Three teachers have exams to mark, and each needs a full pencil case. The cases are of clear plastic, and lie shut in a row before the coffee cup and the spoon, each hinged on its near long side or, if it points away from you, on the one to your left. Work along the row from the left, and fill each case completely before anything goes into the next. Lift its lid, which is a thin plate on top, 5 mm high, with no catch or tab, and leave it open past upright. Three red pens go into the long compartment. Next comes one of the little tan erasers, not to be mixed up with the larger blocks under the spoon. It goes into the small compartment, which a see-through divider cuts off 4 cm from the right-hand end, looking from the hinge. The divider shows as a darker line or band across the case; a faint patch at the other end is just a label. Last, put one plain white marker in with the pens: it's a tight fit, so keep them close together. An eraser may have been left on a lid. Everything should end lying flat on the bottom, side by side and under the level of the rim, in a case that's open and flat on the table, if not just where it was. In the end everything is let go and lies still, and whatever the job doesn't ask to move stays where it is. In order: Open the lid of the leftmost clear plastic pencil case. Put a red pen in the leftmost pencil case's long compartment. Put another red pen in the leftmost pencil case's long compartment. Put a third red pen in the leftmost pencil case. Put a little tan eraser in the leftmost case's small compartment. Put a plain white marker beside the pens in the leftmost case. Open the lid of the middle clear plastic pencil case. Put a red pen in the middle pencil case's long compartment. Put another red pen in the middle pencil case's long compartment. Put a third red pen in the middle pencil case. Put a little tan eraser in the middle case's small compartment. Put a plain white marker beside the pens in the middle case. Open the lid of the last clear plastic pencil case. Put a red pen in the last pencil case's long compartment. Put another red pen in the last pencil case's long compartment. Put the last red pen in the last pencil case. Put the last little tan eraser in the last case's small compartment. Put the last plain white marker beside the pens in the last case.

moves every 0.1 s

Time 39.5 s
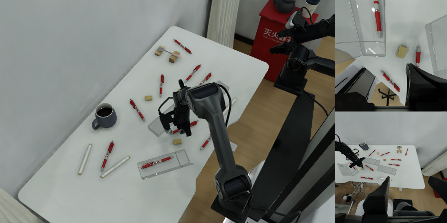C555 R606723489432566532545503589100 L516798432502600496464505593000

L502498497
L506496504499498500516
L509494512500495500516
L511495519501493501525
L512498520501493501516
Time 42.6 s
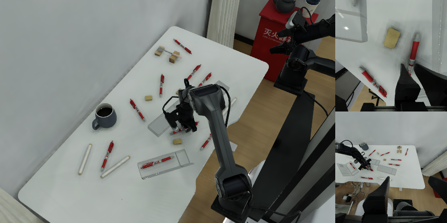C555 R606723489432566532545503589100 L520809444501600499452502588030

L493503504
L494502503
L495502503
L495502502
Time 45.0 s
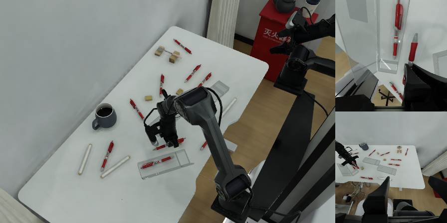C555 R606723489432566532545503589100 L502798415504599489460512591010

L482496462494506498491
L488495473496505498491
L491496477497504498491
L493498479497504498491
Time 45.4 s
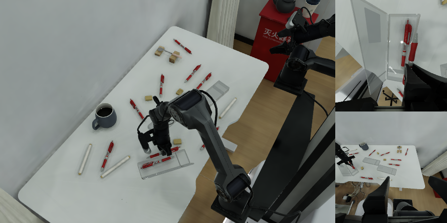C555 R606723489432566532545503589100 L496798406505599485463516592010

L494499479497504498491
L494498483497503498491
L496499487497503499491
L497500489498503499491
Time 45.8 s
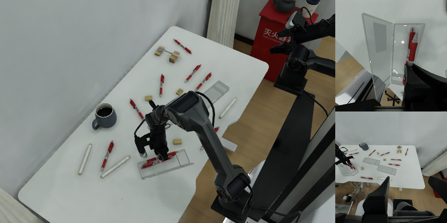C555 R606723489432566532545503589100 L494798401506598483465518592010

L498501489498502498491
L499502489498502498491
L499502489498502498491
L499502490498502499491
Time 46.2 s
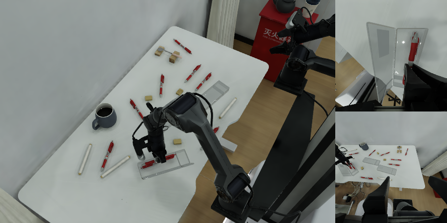C555 R606723489432566532545503589100 L492799399506598482466519592010

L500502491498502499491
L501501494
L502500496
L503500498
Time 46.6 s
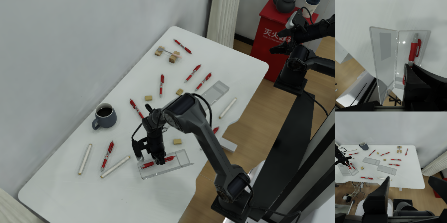C555 R606723489432566532545503589100 L491800397506598481467520592010

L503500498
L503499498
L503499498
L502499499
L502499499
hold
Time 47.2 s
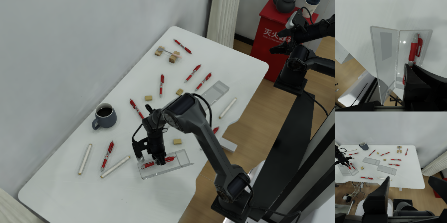C555 R606723489432566532545503589100 L492800397507598480467521592010

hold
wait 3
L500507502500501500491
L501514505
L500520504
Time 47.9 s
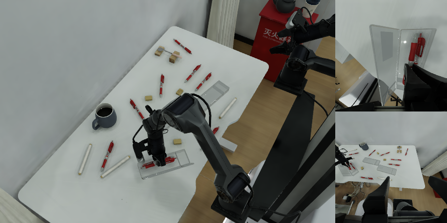C555 R606723489432566532545503589100 L492802396508598479468522592010

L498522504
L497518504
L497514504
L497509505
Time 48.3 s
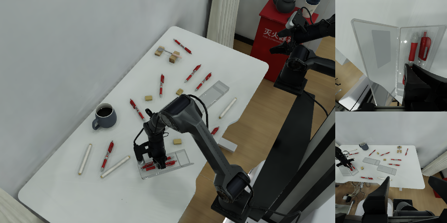C555 R606723489432566532545503589100 L493807396508597479470522593010

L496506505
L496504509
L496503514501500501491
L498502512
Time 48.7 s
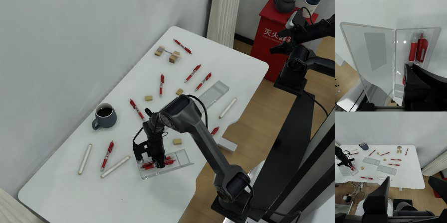C555 R606723489432566532545503589100 L491807398507598480470521593010

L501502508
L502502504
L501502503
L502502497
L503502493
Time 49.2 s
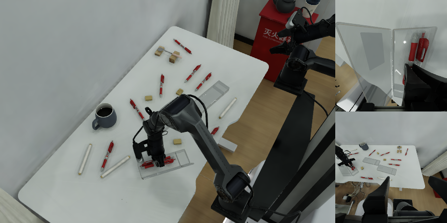C555 R606723489432566532545503589100 L492808398507598480471521593010

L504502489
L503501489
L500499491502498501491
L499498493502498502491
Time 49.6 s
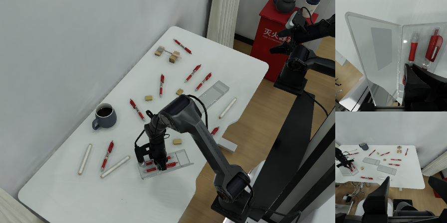C555 R606723489432566532545503589100 L494808395508597479470522593010

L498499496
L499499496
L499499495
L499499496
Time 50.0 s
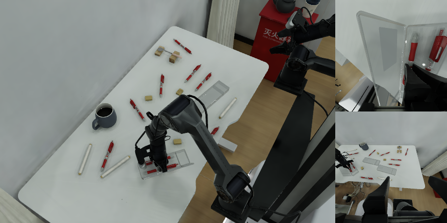C555 R606723489432566532545503589100 L494808393507598479470522593010

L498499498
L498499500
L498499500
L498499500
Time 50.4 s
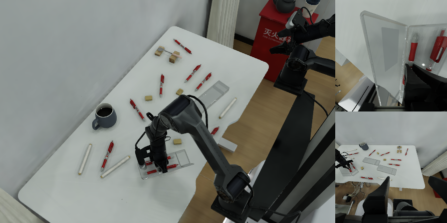C555 R606723489432566532545503589100 L494808393507598480470521593010

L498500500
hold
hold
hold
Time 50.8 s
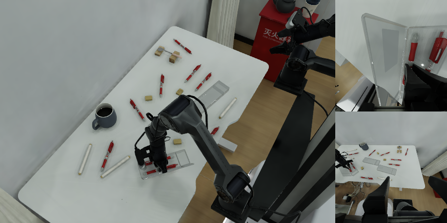C555 R606723489432566532545503589100 L494808393506598480469521593010

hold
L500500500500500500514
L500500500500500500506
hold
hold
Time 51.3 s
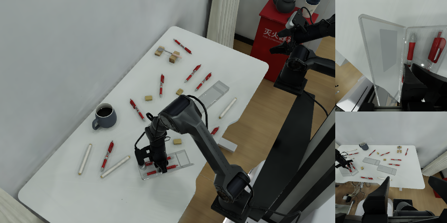C555 R606723489432566532545503589100 L494808393506598481469520593016

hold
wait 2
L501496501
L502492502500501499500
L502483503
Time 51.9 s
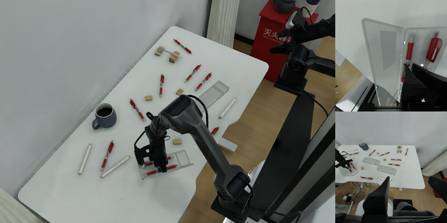C555 R606723489432566532545503589100 L493806393506598481469520593016

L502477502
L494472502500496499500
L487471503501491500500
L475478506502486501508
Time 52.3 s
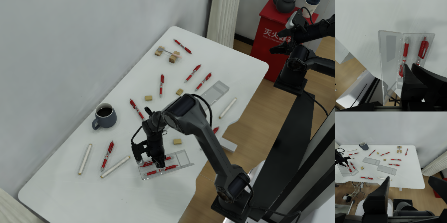C555 R606723489432566532545503589100 L490798394506598482464519591018

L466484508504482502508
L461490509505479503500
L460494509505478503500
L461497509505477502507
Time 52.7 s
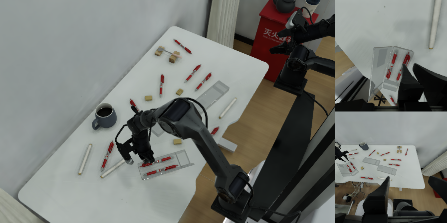C555 R606723489432566532545503589100 L476794397504599490443511582025

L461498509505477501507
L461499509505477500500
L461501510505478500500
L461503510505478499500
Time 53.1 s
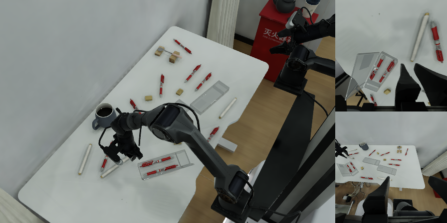C555 R606723489432566532545503589100 L461793400502600496424504565029

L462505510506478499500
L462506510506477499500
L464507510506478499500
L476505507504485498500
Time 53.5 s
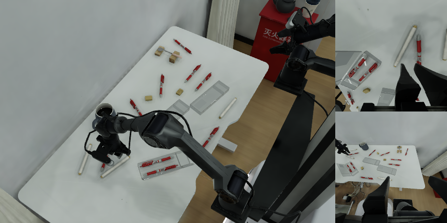C555 R606723489432566532545503589100 L448795403501600503411499545029

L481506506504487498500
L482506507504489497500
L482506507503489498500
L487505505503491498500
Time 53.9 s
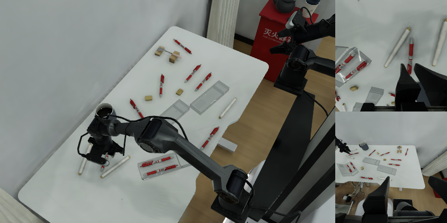C555 R606723489432566532545503589100 L441797405501600507406498533029

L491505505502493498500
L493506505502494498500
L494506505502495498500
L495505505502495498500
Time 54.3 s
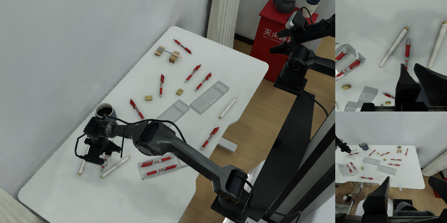C555 R606723489432566532545503589100 L438798406501600508404498526029

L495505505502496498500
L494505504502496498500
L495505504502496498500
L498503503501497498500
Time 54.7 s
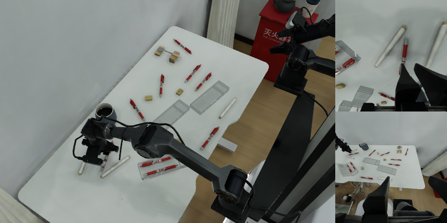C555 R606723489432566532545503589100 L435799406501600510402498522029

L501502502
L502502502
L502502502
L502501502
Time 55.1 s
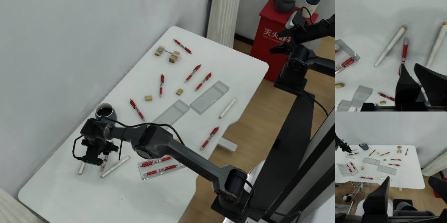C555 R606723489432566532545503589100 L435800406501600510402499521029

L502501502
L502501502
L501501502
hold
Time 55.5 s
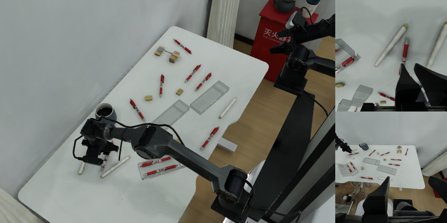C555 R606723489432566532545503589100 L435800407502599510402500521029

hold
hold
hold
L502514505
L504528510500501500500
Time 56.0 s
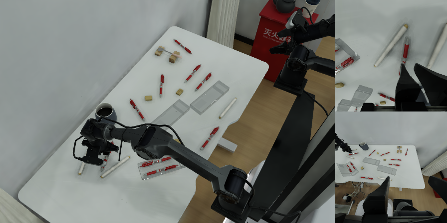C555 R606723489432566532545503589100 L436802407503599510402500521029

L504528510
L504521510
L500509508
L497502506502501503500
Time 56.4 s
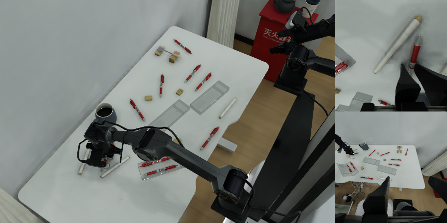C555 R606723489432566532545503589100 L438809408505599509402503521029

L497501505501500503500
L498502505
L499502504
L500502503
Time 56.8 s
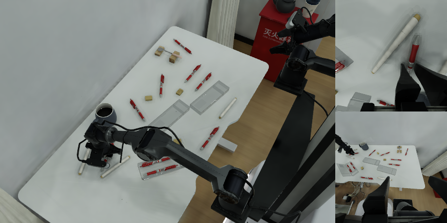C555 R606723489432566532545503589100 L437809409503599510402501521029

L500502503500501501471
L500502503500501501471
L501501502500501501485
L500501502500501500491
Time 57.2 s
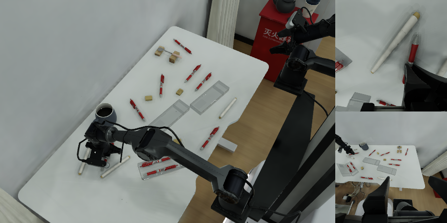C555 R606723489432566532545503589100 L437809409502599510402500521010

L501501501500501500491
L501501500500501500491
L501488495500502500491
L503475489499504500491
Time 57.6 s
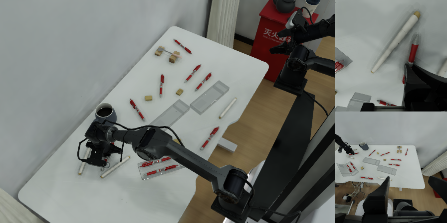C555 R606723489432566532545503589100 L438808409503599510402500522010

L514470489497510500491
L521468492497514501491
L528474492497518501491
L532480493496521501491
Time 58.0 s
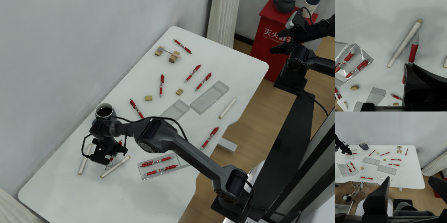C555 R606723489432566532545503589100 L447800406506600506407504537010

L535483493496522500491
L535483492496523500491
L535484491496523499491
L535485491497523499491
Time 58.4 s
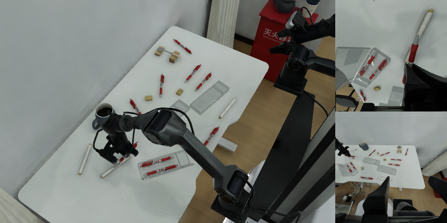C555 R606723489432566532545503589100 L460796403509600499419508559010

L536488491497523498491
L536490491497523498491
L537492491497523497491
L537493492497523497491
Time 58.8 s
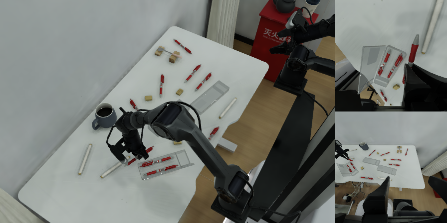C555 R606723489432566532545503589100 L474794400513599493437514577010

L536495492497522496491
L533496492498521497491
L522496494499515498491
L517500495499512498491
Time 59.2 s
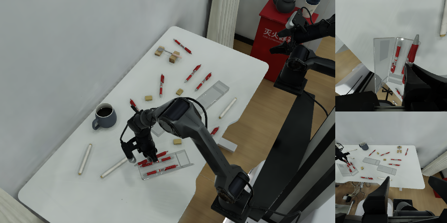C555 R606723489432566532545503589100 L484794398515598488455518587010

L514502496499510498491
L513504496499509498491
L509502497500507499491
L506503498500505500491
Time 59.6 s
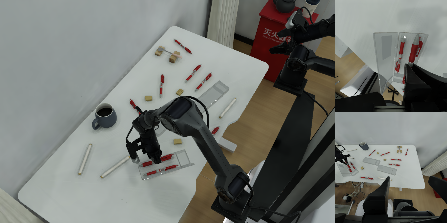C555 R606723489432566532545503589100 L489796397517597485463520591010

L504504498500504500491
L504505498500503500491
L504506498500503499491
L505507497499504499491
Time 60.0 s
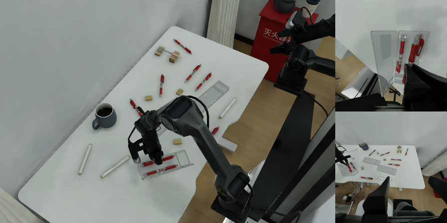C555 R606723489432566532545503589100 L491798397516598485467520592010

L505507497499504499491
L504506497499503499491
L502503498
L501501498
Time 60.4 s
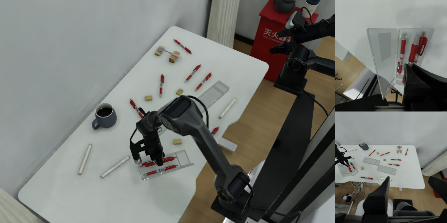C555 R606723489432566532545503589100 L492799397516597484469520593010

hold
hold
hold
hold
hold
